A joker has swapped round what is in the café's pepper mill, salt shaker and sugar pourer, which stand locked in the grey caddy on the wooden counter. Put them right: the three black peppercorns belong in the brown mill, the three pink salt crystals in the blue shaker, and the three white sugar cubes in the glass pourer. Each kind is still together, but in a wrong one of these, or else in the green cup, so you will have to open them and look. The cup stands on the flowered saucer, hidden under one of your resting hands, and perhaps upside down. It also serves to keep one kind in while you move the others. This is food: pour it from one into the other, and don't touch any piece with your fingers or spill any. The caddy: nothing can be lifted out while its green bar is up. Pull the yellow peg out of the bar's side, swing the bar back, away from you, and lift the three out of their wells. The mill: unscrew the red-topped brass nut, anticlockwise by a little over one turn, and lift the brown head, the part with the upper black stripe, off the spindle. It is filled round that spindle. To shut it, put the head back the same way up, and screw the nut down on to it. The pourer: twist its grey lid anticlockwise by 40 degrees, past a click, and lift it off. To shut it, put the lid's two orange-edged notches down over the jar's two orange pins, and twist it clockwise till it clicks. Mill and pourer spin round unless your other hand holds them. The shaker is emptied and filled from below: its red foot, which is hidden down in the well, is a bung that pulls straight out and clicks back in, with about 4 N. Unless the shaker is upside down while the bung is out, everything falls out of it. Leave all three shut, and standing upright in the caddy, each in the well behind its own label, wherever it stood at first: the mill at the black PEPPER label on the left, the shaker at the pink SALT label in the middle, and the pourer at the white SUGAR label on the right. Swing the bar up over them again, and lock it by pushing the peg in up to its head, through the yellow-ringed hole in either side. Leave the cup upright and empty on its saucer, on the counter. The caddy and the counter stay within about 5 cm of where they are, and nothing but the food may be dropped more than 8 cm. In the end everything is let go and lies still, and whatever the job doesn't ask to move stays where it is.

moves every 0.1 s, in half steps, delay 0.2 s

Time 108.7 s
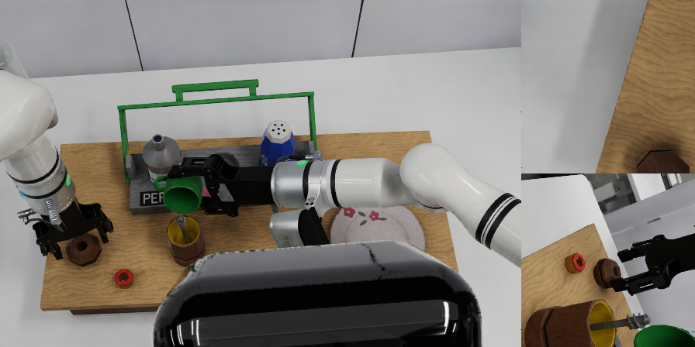C561 R474692352412541524466410527050e583645296 L437710339500600500593500538060e415628292

R499502490534502501490
R499504490528502500490
R497502492530502500490
R497502492528502502490
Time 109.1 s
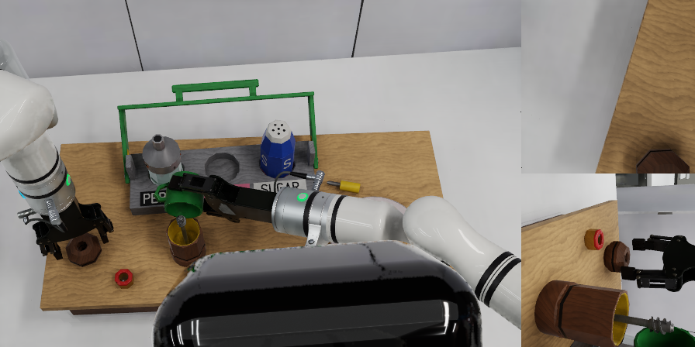C561 R474693351412532535465407497050e582653283 L437710339500600500593500538060e415628292

R495502488526502502490
R497500488526502502490e475514460
R497500488528502502490e477510466
R499502490528502502490
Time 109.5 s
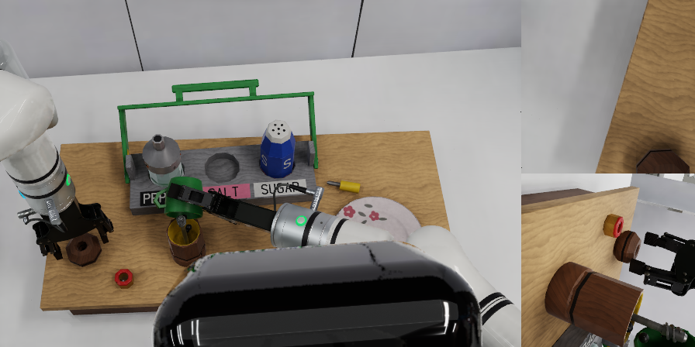C561 R474693349413524542463410475050e576657273 L437710339500600500593500538060e415628292

R499500490526500502490
R495496488526500502490
R497494490528502502490
R499498490528502502490
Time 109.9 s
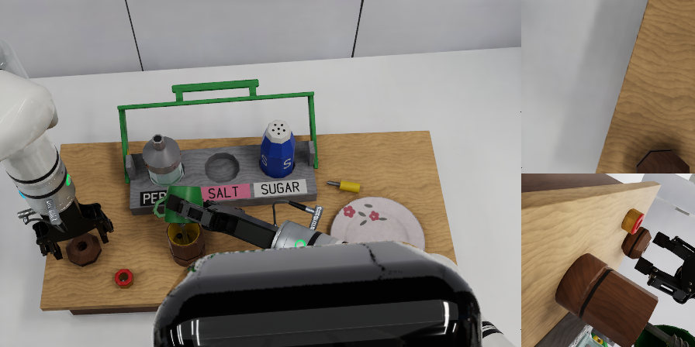C561 R473693347413514546463419455050e571659268 L437710339500600500593500538060e415628292

R501498490526500502490
R499496490526500502490
R498496494516500501490
hold
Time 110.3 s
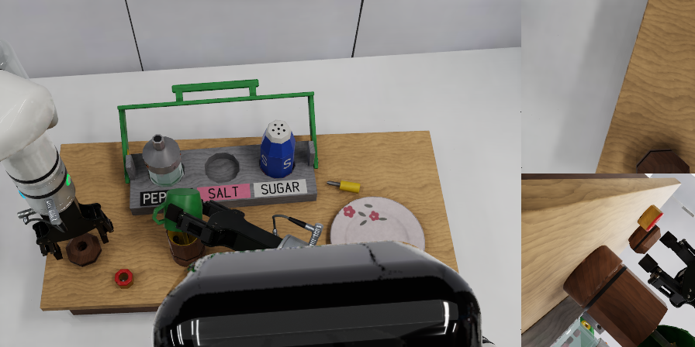C561 R473693345413504549462431438050e571659269 L437710339500600500593500538060e415628292

hold
hold
hold
hold
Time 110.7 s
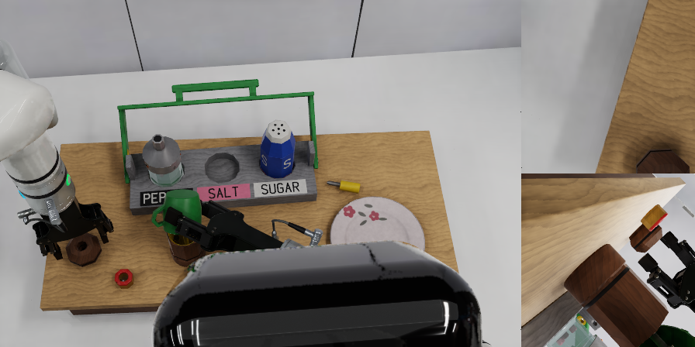C561 R473692345413501549463434435050e572658270 L437710339500600500593500538060e415628292

R501486508474500502490
R501474516448500504490
R517470517452502502490
R529480516458504499490
R561482509455514510490
R590480503450522520490
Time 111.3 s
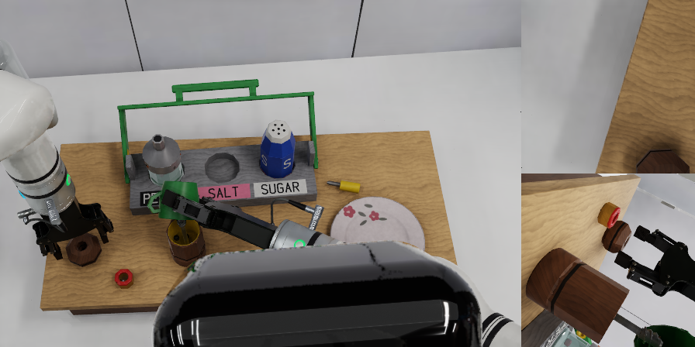C561 R473687346413514547466414461050e583655273 L437710339500600500593500538060e415628292

R623502498431536531490
R639506497421544540490
R641512493416548549490
R635510495417550554490
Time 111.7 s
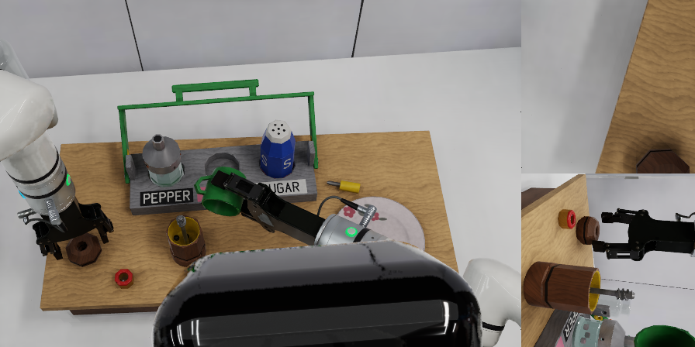C561 R492683347419519555482402507050e598650269 L437710339500600500593500538060e415628292

R629508494423550556490
R625508492427552558490
R611528493433552561490
R595546494439550561490
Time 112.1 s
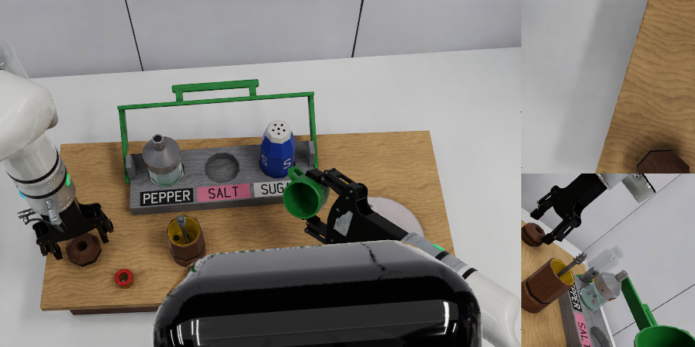C561 R518684346432525569532425558050e607644253 L437710339500600500593500538060e415628292

R579588494443548562490
R566612497449548562490
R544608496466534543490e458532497
R528580498484520525490e463530509
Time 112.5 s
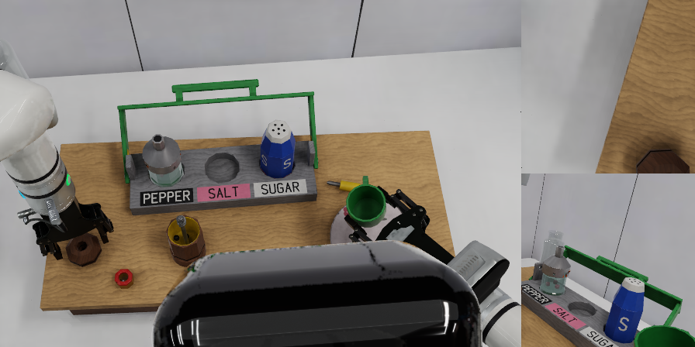C561 R536697345446529579577479560050e607643243 L437710339500600500593500538060e415628292

R506552500495508510490
R498538500
R494516502
R498506500
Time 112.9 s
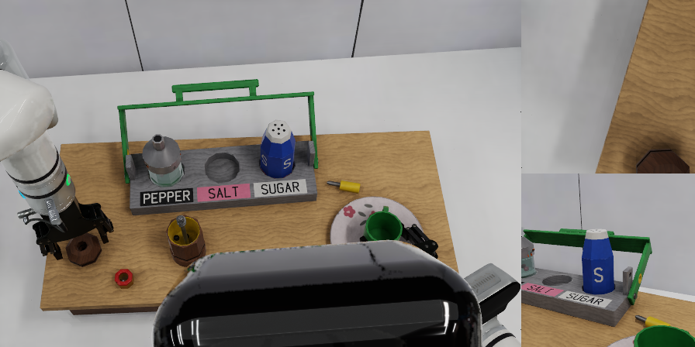C561 R542713345452531582586499551050e601647245 L437710339500600500593500538060e415628292

R498504498
R500504498
R500506498
R500504498
R500504496
R500506496
R500506496
R500504496
R500504498
R500506498
R500506498
R500504498498500500514
R500506498498500500511
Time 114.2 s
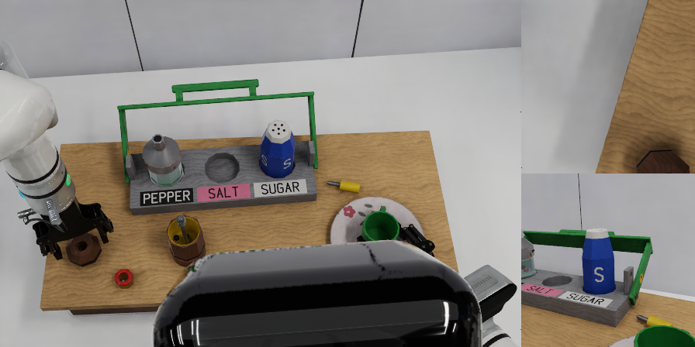C561 R541713345452530582586499550050e600649246 L437710339500600500593500538060e415628292

R500506496498500500510
hold
R512492475
R526484454
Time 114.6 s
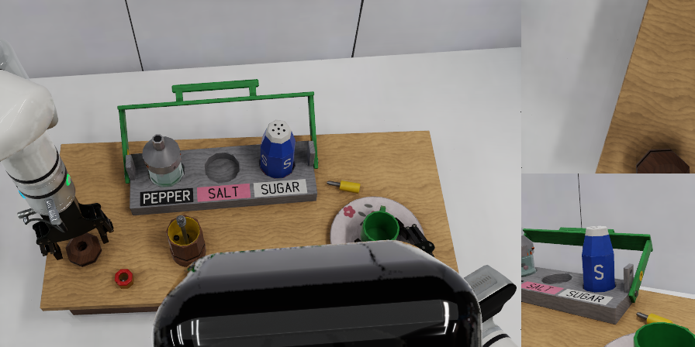C561 R541714345452531582586500551060e600648245 L437710339500600500593500538060e415628292

R528478450
R521472460498498498500
R493438483494494494473
R472412502489494489473
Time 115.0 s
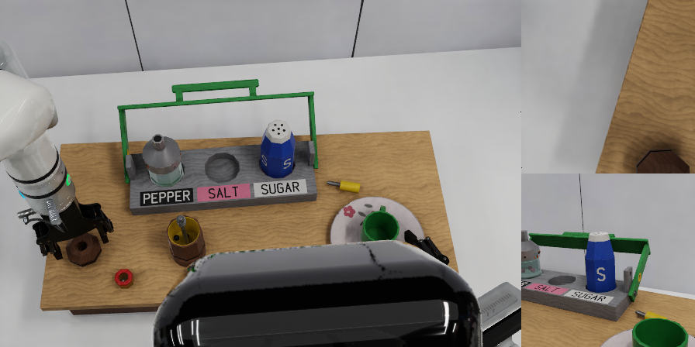C561 R545709338452530582586500551060e603644240 L437710339500600500593500538060e415628292

R449404516487492491482
R439426515483488489500
R409458529481486484500
R380480541481484484500
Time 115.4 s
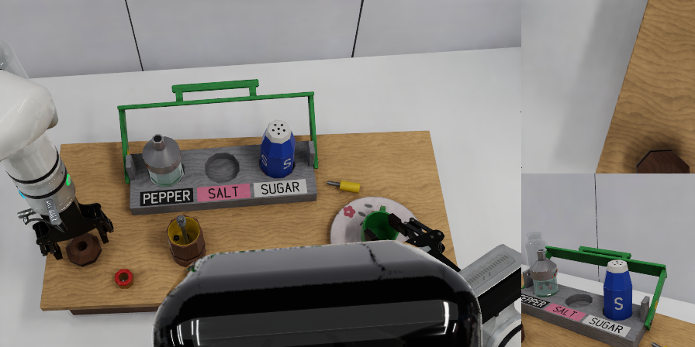C561 R538693339450540577583498555034e605640236 L437710339500600500593500538060e415628292

R362490547481482486500e425584640
R357486551483482487500e426558677
R359488551485480485500
R358492549485480485500
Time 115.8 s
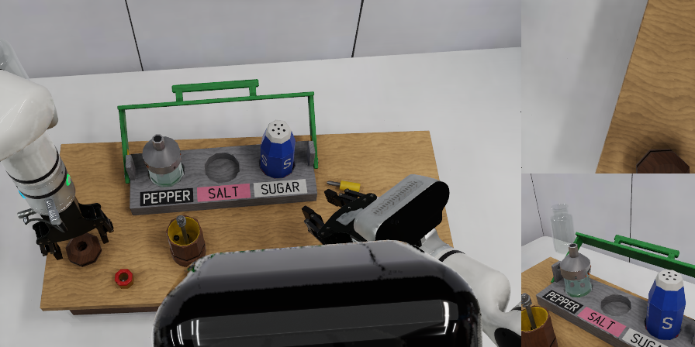C561 R516691347448557564577499564034e593652254 L437710339500600500593500538060e415628292

R356492543485482489500
R356490539487482491500e409442653
R385492529491488493500e436436621
R421490534499490492500
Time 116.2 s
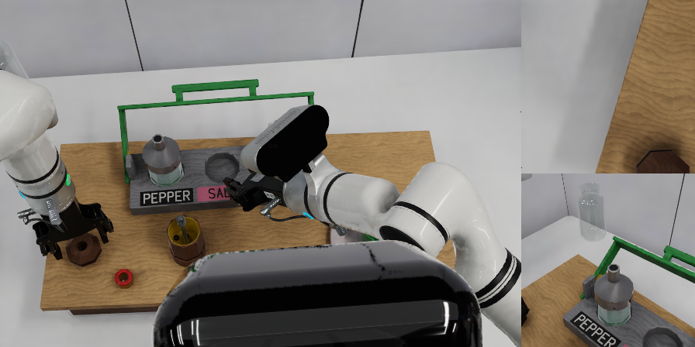C561 R493691356448568552570498572034e576654284 L437710339500600500593500538060e415628292

R461498517
R484498503
hold
hold
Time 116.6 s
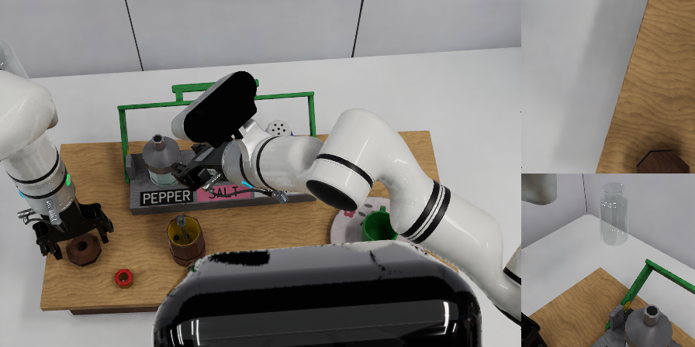C561 R475690361447572545565500576034e565644301 L437710339500600500593500538060e415628292

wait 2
R480500518
R459498535
R444500542
R443508538e459452539
R460516527e473458534
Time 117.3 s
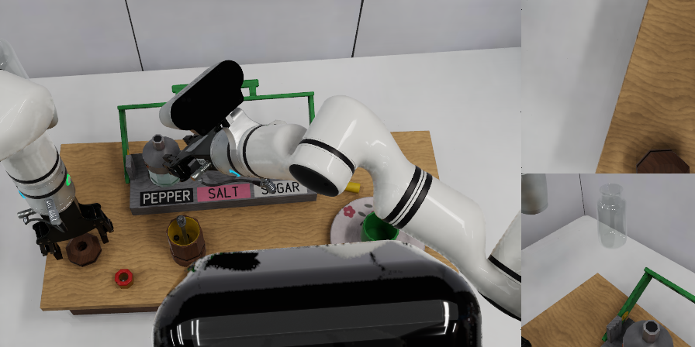C561 R471690366448572545565500576034e560641304 L437710339500600500593500538060e415628292

R478514526
R493512515500502500466
R494504502500500502466
R498500498500500500479e509484515
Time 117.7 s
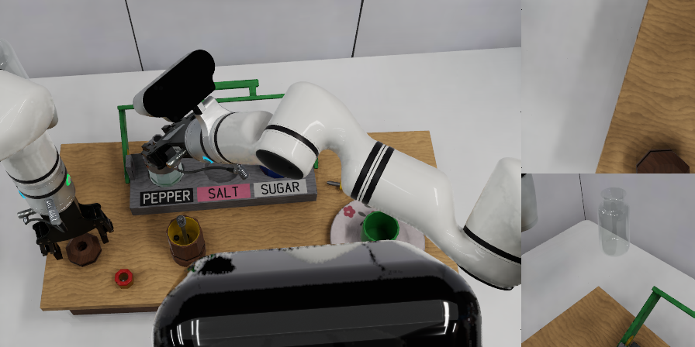C561 R464693371448572545565500576027e555634309 L437710339500600500593500538060e415628292

R500500500500500500485e511480517
R502498502500500500485
R502500500500500500485
R502482500
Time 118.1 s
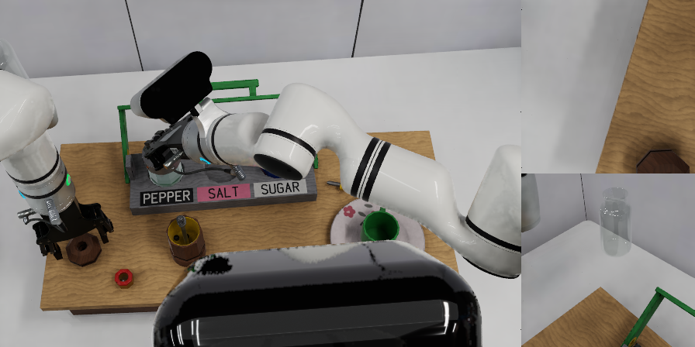C561 R463694371447572545565500576015e555632311 L437710339500600500593500538060e415628292

R502464500
R498452504
R498454504
R498470504e507476517
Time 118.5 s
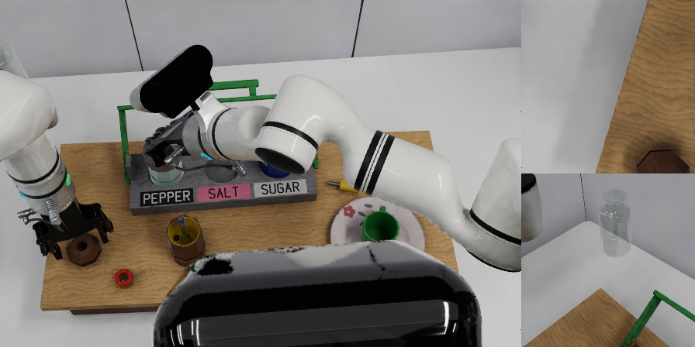C561 R464690371448573544565500576015e556631312 L437710339500600500593500538060e415628292

R498486504e505484510
R500492504
R498494504
R498496502
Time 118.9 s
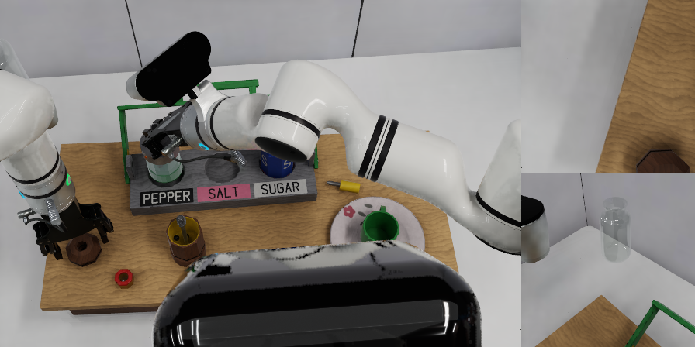C561 R463686371448573544565500576015e557627314 L437710339500600500593500538060e415629292

R500496504
R498496502
R498496502
R498496502
R498496502
R498496502
R498496502
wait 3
R532490478500480500490 L526490482509512493500
R564480457500458500490 L553480466515522485500
R604480448498452500490 L574472448526538478500
R623480442498450500490 L585466441536550473500
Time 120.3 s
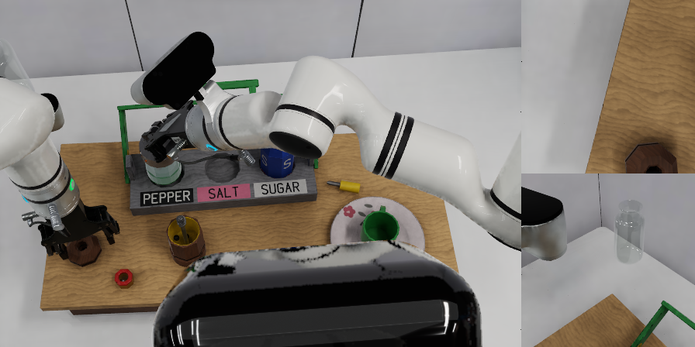C561 R465684367442572538554499584015e563627314 L442708337503600504595496531060e413630288

R623500438496478502490 L585470443544554471500
R621518443496510502490 L578476450550554474500
R614540435500534498490 L575484466552548478500
R609550439500554498490 L574492478552542480500
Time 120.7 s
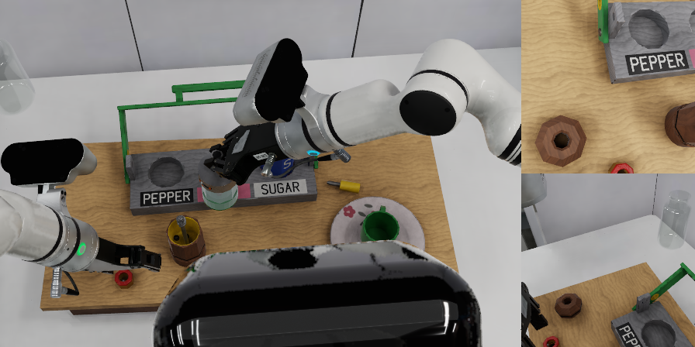C561 R487681354434572523533500594015e588627310 L460701327528592526596474489060e405636266

R578548450502540498490 L580502500557540485500e534528380
R547544466500524500490 L589510513561538485500e539526411
R519538483500512502490 L598518528561532487500
R505538492 L601520536559526489500
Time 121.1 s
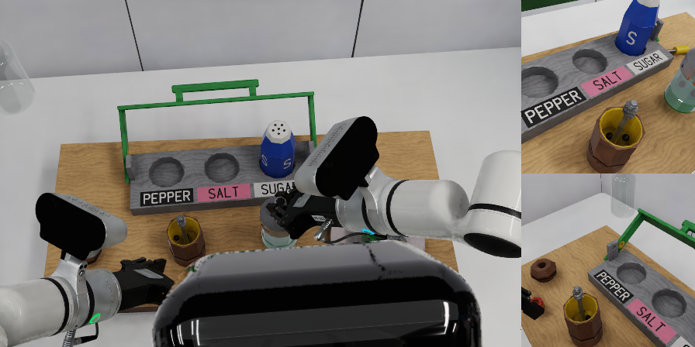C561 R506690344444572541558499581015e602637293 L477701324551572547581479445060e406640243

R498520500 L586514533545518492500
R500508498 L562506529529510494500
R500502496 L533498519514504497500
R500502498 L513496507
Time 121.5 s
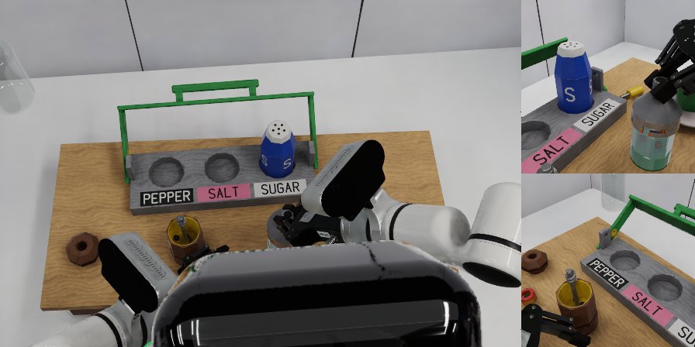C561 R507695343445572543561500579015e602641287 L494706329564550558569498427060e409643243

hold
hold
hold
hold
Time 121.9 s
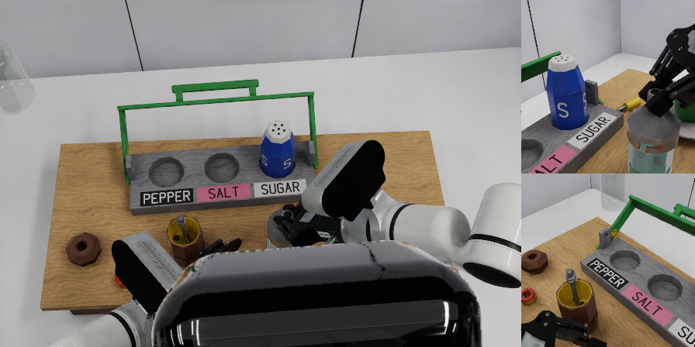C561 R507695343445572543561500579015e602641287 L497705331565547560568500426060e411645246

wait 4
L515504511509490493500
L528510520517480485500
L540510521518480481500
L538504529518480481500
L541504539511488489500
L547510542
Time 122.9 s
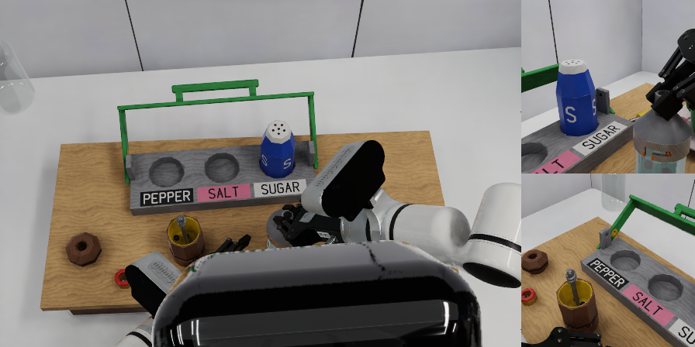C561 R507695343445572543561500579015e602641287 L502708335560535572577500436060e417650247

L537506539
L528508528
L513504515500502498460
L506498506500500498460
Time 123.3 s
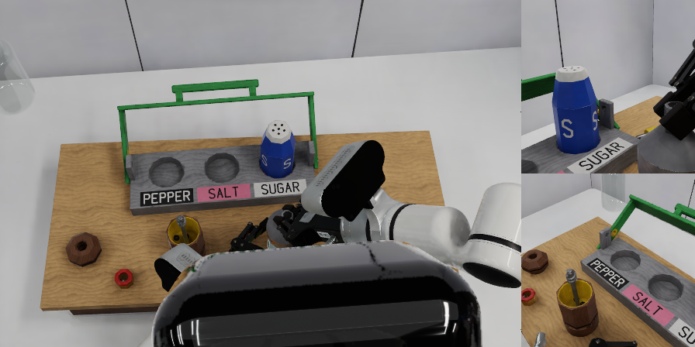C561 R507695343445572543561500579015e602641287 L509711343559531575579500438060e426654253

L500500500500500500460
L498500498500500500460
L500500498500500500460
L500500500500500500460
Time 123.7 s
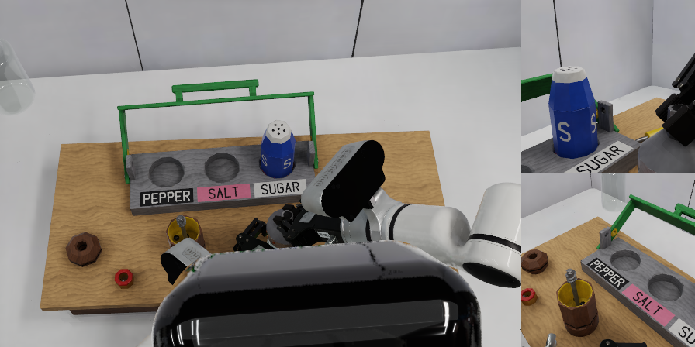C561 R507695343445572542561500579015e602641287 L510711344559531575578500438047e427654255

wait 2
R500500498500482500490
R500500498500462500490
R502502498498454500490
R506502498496454498490
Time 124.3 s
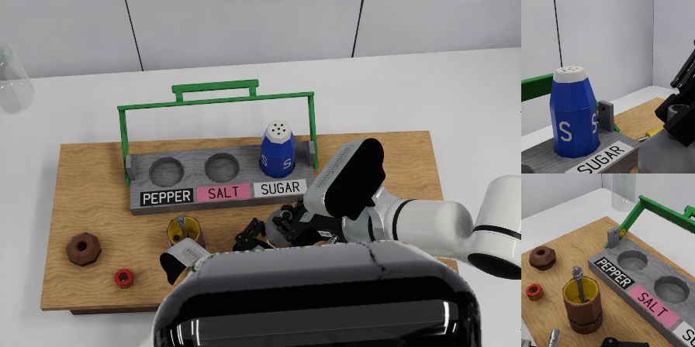C561 R507695343441571538553499585015e604637290 L510711344559531575578500438046e427654255

R506500498496456498490
R506500498496456500490
R504502498494456500490
R502502498494456500490
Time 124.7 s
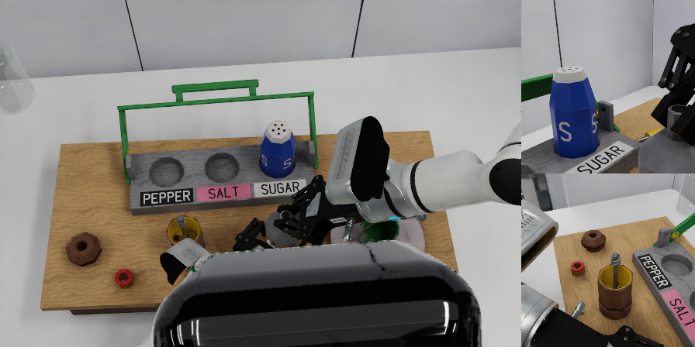C561 R507695342432572515519498598015e606621303 L510711344559531575578500438046e427654255

R502502498496458500490
R502502498498464500490
R500502500498484498490
R500502502498502498490
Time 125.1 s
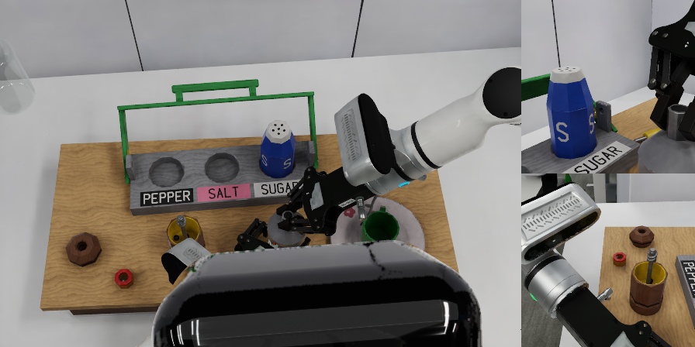C561 R507695341431571491487499599015e598622308 L511711344559531574578500438046e427654255

R502492502
R504482500
R504470500
R504462502
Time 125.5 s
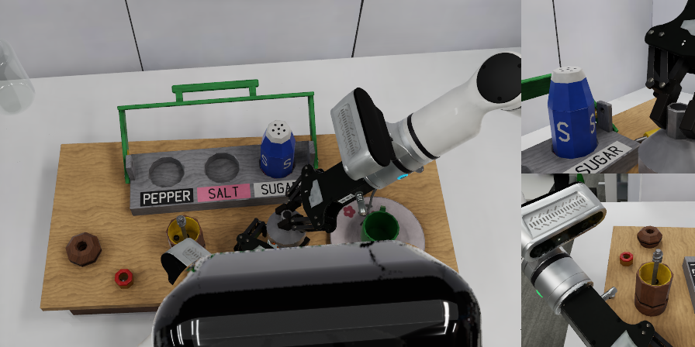C561 R507694341431572489485500599015e596621310 L510711344559531574578500438046e427654255

R502476502
R500490504
hold
hold
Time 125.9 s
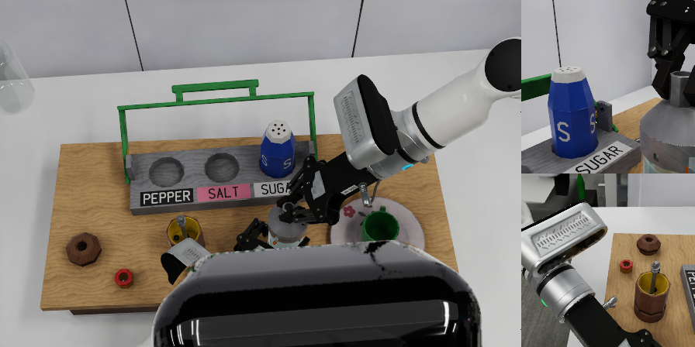C561 R507689341432572489485500599015e598619311 L510711344559531574578500438046e427654255

R526498524500514498490 L500500500500500500516
R552498548500526494490 L500500500500500500516
R582504577501552490490 L500500500500500500514
R593504588501570490490
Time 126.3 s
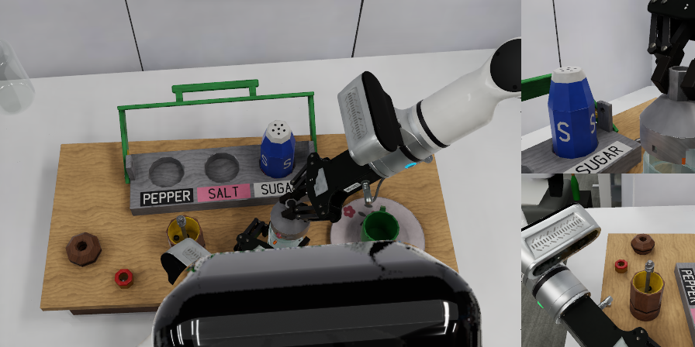C561 R510689344432573493491501600015e600618309 L510711344559531575578500438052e427654255

R598528584504578494490 L484492477
R594548582506580498490 L465484455
R585562569508570503490 L456472450
R577560570512560505490e509552459 L455458456
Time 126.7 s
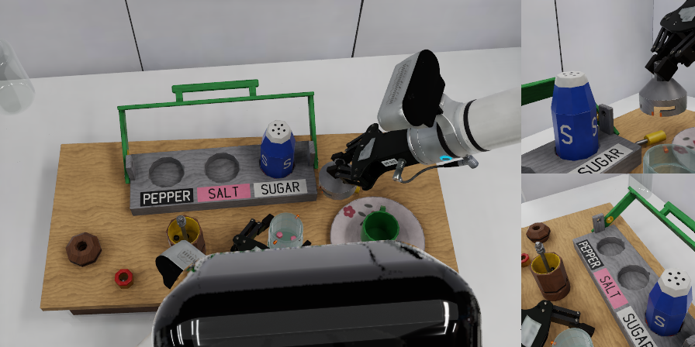C561 R527693361440576526542502591015e611615302 L508709341559530575578500438060e425653252

R552554548508538505490e497560466 L458446469
R532554527504520504490 L462446477
R511540513502508504490 L479468488
R504534502 L493496493
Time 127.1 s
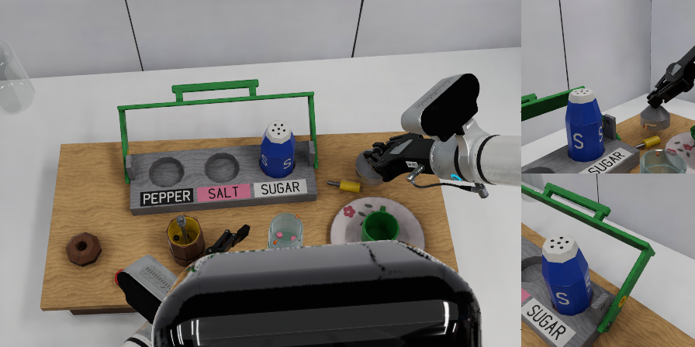C561 R541704373453572550572499569015e613621295 L500698334559530575578500438060e417649242

R498516500 L500504496
R500504500
R500504498
R500504498
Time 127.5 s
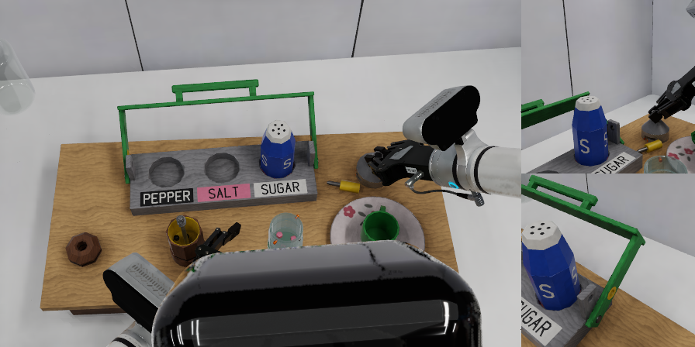C561 R542709374453571552574500568015e611625295 L498696333559530575578500438060e415647238

hold
R500504498
hold
R502504498
R502504498
R502504498
R502504498
R502504498
R502504498
R502504498498500498518
R500504498498500498518
R500502498500500500516
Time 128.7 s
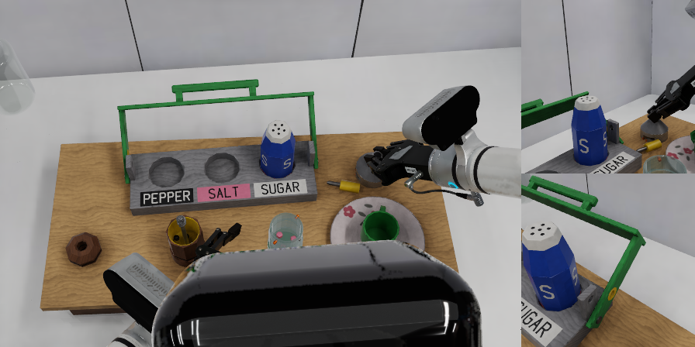C561 R542709375453571552574500568016e611625295 L498696333559531575578500438060e415647238

hold
R500474498
R498450496
R491448485506496504528
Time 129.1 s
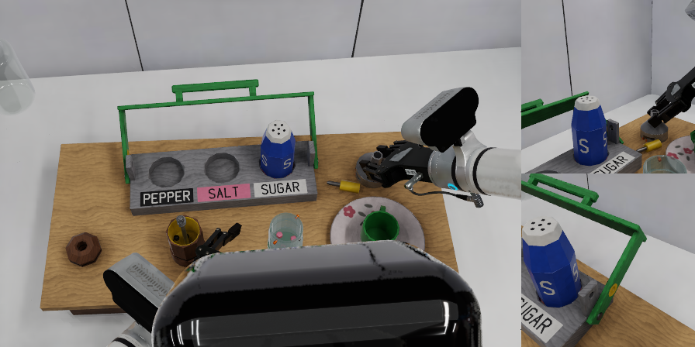C561 R542709374453572551574500568032e612625294 L498696333559531575578500438060e415647238

R486462469509492509528
R473482434515486515518
R459490410518484522500
R453500390516486521500
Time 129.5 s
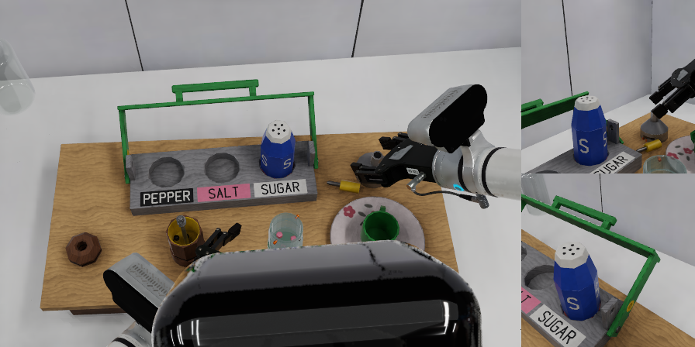C561 R538701369447567552570500571058e616623290 L498696333559531575578500438060e415647238

R449494392518488522500
R445504391513490517500
R452510400507494513500
R460518427503498510500
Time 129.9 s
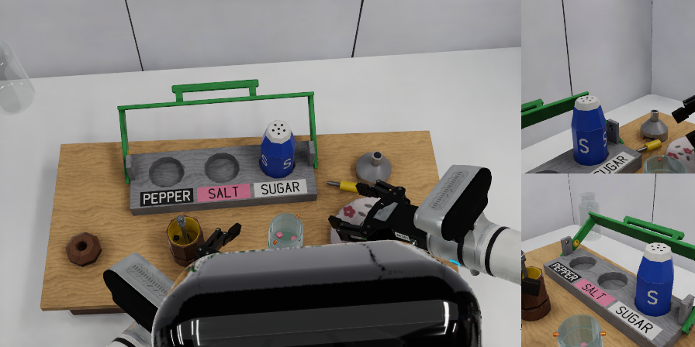C561 R528701347433552553562499579059e619627277 L498696333559531575578500438060e415647238

R472532446e478540448
R488518479e485526467
R494504494
R500496504
